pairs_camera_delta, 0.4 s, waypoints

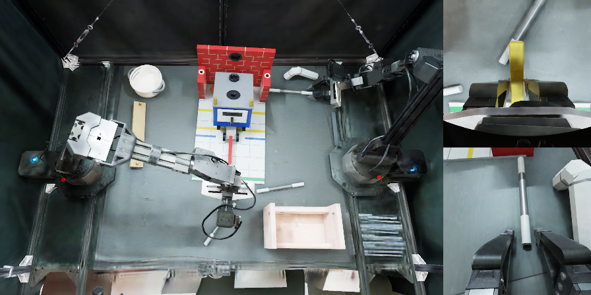R 331 -206 1081, -83 11 54, 9 -94 34, 26. L 21 150 923, 1 39 92, -100 -6 3, 16. Camera 965, 1 -33 -95

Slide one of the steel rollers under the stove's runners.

R: position x=+2 y=-3 z=+5 rotation rx=+0.6 ry=+1.1 rz=-0.5 grip=-26 | L: position x=-2 y=+4 z=+27 rotation rx=+1.1 ry=-0.6 rz=+0.7 grip=-16
